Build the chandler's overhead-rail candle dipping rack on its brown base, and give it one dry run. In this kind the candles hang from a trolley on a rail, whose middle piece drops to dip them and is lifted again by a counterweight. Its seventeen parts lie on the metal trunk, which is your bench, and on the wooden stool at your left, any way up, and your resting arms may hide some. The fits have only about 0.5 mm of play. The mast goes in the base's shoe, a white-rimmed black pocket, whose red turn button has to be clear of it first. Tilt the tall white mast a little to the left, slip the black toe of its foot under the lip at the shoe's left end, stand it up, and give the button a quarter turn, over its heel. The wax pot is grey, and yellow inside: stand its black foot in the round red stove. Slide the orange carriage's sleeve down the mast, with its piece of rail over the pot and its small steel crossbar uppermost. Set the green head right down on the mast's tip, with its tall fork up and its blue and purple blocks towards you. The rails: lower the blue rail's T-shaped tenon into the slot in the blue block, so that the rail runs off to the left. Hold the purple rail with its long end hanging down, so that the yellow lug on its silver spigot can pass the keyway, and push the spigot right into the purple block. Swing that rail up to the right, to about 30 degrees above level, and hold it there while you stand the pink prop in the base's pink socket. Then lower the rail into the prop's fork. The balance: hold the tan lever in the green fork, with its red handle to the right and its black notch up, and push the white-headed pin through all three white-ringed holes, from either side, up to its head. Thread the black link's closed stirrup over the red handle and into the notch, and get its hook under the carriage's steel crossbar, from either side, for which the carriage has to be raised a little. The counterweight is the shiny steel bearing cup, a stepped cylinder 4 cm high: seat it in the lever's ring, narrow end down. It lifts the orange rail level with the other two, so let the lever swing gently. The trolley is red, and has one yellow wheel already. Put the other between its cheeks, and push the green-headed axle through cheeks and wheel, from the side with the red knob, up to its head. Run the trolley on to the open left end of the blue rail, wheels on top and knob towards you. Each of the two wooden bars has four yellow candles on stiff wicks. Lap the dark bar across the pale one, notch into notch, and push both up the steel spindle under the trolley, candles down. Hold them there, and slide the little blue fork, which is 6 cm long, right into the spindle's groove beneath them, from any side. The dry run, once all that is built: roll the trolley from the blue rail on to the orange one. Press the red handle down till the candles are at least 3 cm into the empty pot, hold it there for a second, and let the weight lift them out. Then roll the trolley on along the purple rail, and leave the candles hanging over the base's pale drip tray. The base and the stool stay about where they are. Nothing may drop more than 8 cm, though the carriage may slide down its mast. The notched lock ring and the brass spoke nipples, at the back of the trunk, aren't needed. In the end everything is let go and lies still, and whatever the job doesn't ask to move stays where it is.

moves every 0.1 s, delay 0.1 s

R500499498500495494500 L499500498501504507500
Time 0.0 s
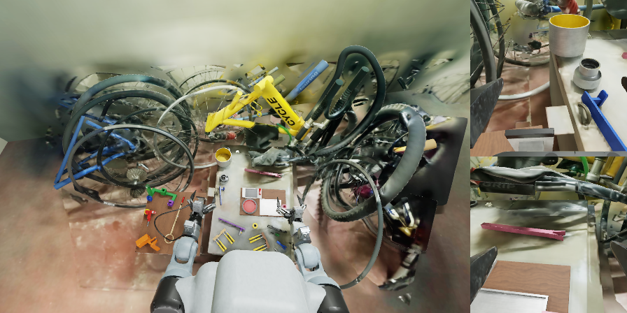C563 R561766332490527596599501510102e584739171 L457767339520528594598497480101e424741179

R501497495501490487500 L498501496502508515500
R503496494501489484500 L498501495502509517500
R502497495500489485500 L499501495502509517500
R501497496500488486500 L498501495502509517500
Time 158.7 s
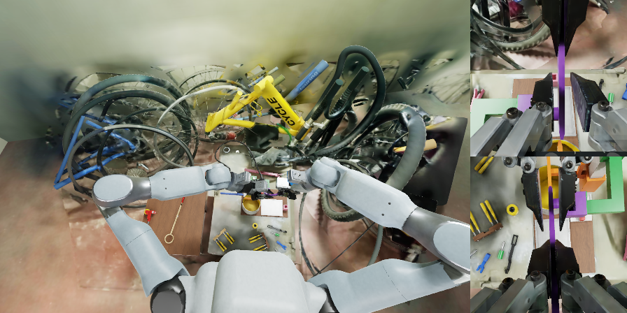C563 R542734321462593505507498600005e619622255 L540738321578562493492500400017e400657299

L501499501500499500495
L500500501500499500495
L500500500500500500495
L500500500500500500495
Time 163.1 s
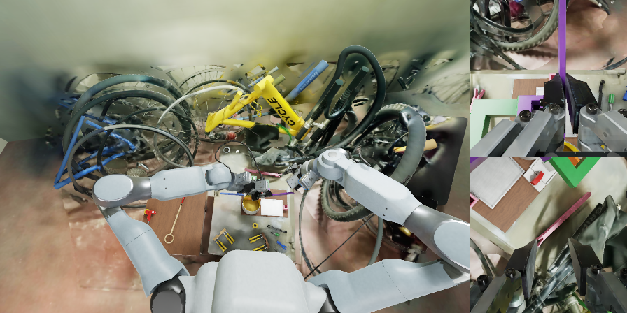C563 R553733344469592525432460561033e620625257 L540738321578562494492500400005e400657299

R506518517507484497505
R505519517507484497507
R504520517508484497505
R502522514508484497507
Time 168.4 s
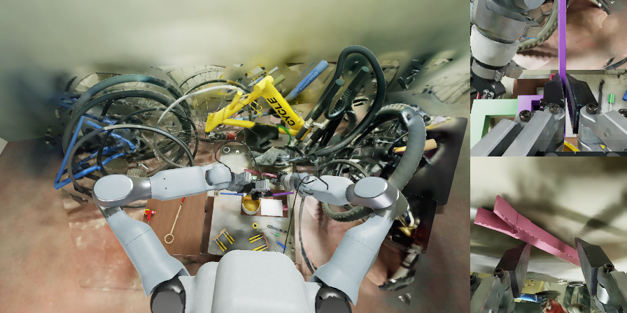C563 R544793368454575547430501429043e609660294 L540738321578562494492500400005e400657299

R498499494500491500495
R499500495500491500492
R498500494500491500493
R499500496500492499495
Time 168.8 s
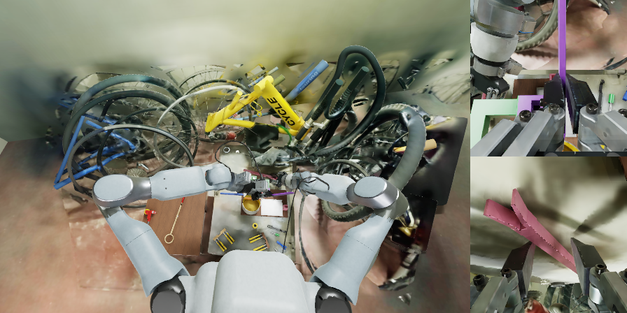C563 R543792366448575540440501420034e609659294 L540738321578562494492500400005e400657299

R498501495500492499492
R497501495500491500493
R498502494500491500500
R500502497500495500500
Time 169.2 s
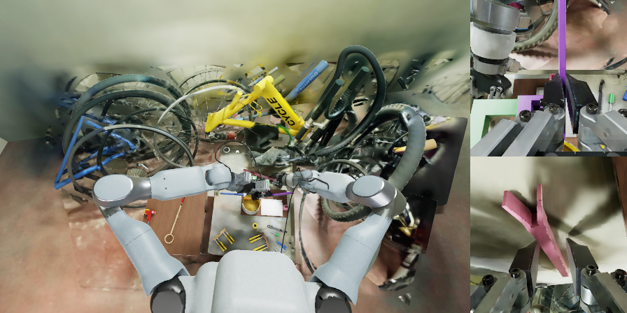C563 R542793363443575533451501413026e608659295 L540738321578562494492500400005e400657299

hold
hold
hold
hold
R499500500500500500474
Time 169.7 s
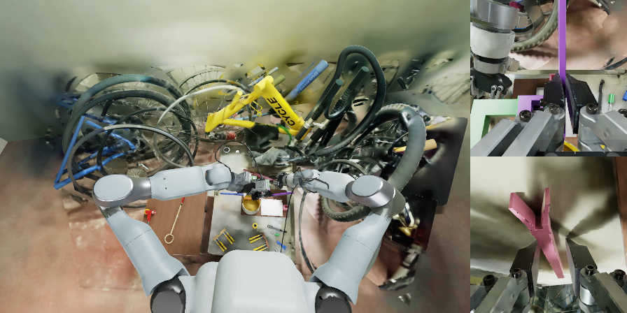C563 R542793363442575532453501412025e607660295 L540738321578562494492500400005e400657299

R499500500500500500474
R500500500500500500485
R500500499500500500489
R500500500500500500489
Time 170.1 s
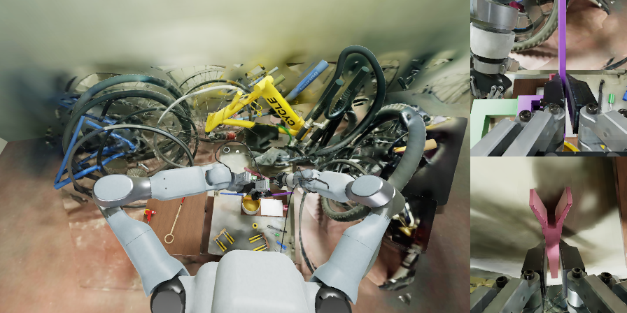C563 R542793363442575532453501412012e608659295 L540738321578562494492500400005e400657299

R500500500500500500489
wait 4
R504488493
R508475486
R509471481496503499490
R506474476492505499490
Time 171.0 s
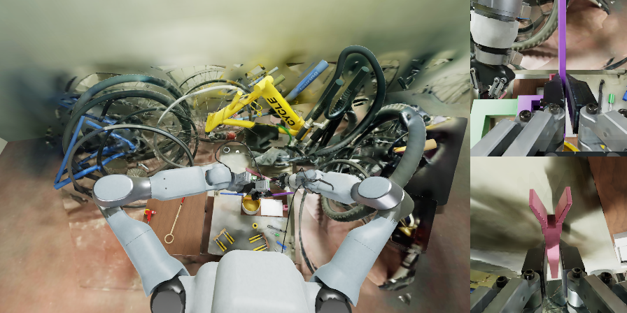C563 R545788359443576531452500412012e610654292 L540738321578562494492500400005e400657299

R503477471489507500490
R505480469487510500490
R505480470488512501490
R506480472489513503490
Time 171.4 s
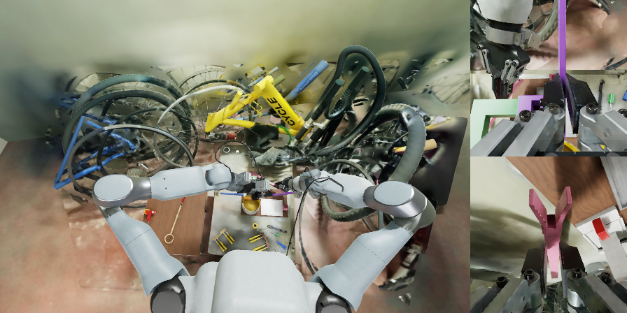C563 R548779348448581525441487420012e615645283 L540738321578562494492500400005e400657299

R508481475490514505490
R509482479491515505490
R509484483492515505490
R507484485492515505490
